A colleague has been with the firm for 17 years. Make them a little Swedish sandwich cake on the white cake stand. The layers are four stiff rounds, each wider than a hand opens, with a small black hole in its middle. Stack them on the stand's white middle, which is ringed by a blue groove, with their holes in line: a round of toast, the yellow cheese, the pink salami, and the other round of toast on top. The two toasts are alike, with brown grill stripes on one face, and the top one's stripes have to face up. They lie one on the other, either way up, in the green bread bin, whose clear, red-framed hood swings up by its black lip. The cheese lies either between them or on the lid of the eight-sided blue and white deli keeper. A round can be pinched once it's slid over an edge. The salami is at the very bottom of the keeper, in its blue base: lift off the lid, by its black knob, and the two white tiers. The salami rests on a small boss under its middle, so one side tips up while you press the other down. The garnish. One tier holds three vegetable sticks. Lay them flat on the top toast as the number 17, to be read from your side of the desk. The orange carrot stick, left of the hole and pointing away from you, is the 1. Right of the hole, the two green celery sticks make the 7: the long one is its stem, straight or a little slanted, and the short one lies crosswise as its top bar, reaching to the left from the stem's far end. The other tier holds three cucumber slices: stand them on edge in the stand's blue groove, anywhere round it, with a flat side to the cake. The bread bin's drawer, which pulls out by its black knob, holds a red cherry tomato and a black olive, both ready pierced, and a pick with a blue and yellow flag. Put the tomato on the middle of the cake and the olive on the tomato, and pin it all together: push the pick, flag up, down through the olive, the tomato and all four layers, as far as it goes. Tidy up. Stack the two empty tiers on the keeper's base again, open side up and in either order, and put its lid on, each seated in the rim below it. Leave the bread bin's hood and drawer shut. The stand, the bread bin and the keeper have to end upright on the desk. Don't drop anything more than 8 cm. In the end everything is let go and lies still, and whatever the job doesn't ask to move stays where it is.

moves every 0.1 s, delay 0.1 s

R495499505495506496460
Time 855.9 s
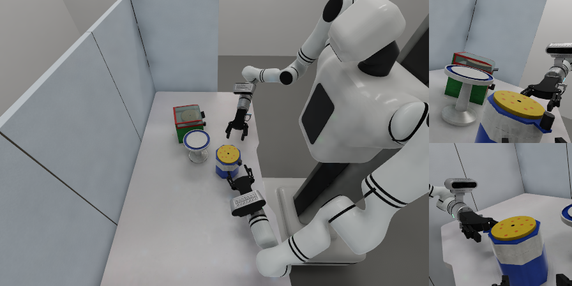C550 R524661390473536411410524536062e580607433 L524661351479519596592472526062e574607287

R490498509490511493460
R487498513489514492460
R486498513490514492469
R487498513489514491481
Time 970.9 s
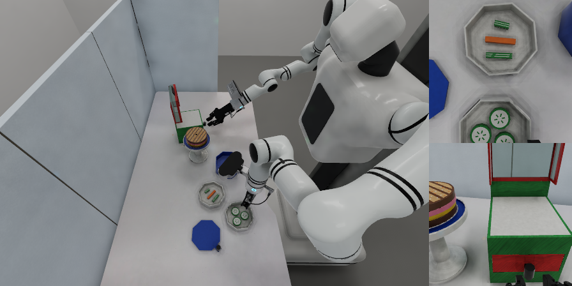C550 R493668423420557483478498597028e607600451 L533674321501600500558500581000e546575271

hold
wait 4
R496501499
R493502499
R492502498
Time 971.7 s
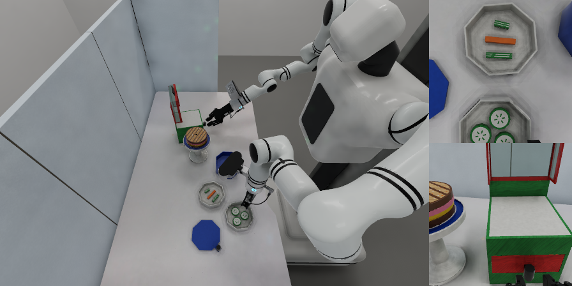C550 R492669423420557483478499598028e606601451 L533674321501600500558500581000e546575271

R494502498
R494501497
R494501498
R494501498
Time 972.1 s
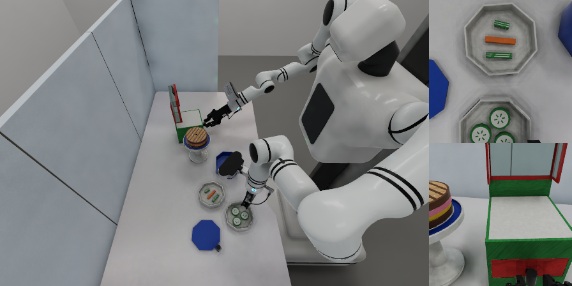C550 R489670422420557483478499598028e604602450 L533674321501600500558500581000e546575271

R495501498
R497500498
Re497498504
Re497498504
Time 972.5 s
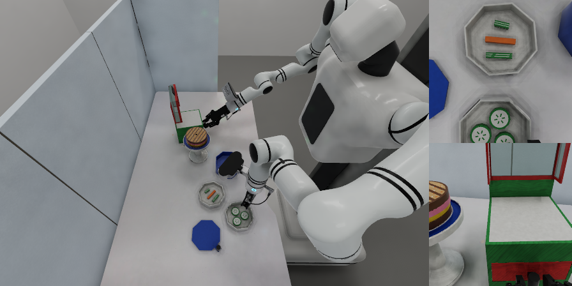C550 R488670421420557483479500598028e602602450 L533674321501600500558500581000e546575271

hold
hold
hold
hold
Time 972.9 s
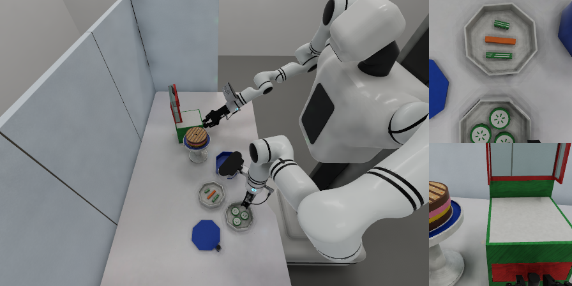C550 R488670421420557483478499598028e602602451 L533674321501600500558500581000e546575271

Re498497504
Re498498504
hold
R500500500499500499479e497497504
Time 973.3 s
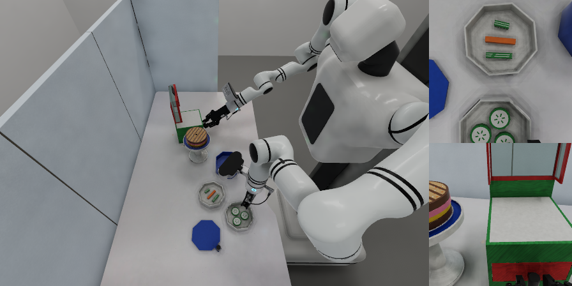C550 R488670421420557483478498598028e601601452 L533674321501600500558500581000e546575271

R500500500499500499479e497497504
R500500500500499500487
R500500500500500500494
R500500500500500500494
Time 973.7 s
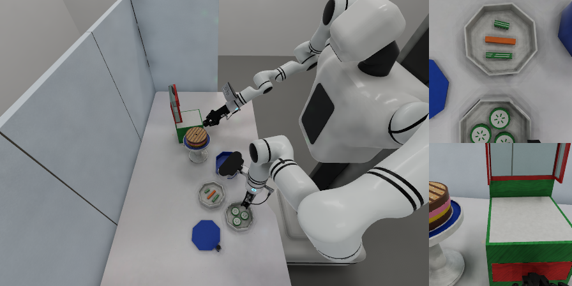C550 R488670422420557482478499598013e601601452 L533674321501600500558500581000e546575271

R500500500500500500494
hold
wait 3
R511500502
R523500505
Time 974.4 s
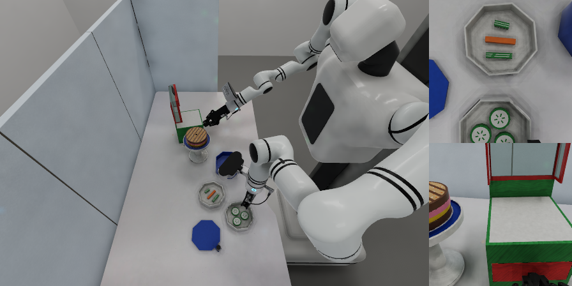C550 R488670422420557482478499598013e602600453 L533674321501600500558500581000e546575271

R529500507
R529500507
R527500506
R523500505
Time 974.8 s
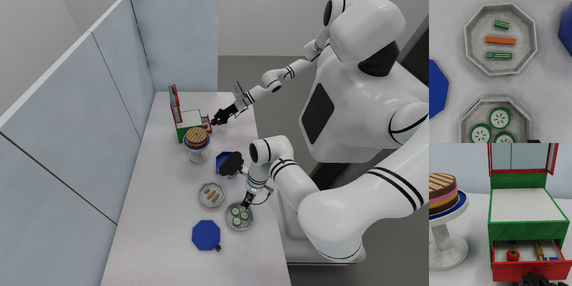C550 R499670424420557482478499598013e611598453 L533674321501600500558500581000e546575271

R518500504
R510500503
R509500502
R510500502
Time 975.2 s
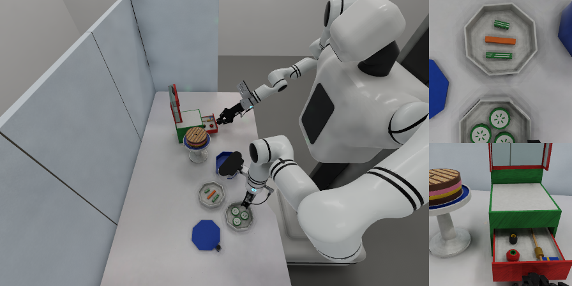C550 R505670425420557482478499598013e617596453 L533674321501600500558500581000e546575271

R510500502
R508500502
R506500502
R506500502
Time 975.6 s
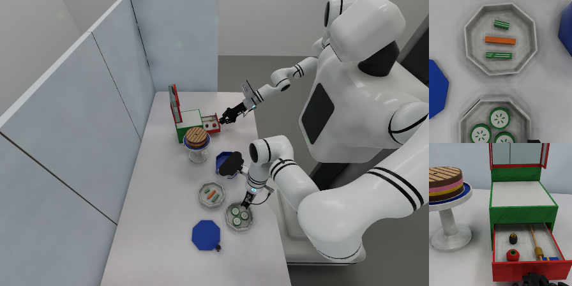C550 R508670426420557482478499598013e620595453 L533674321501600500558500581000e546575271

R506500502
R506500502
R505500501
R503500501
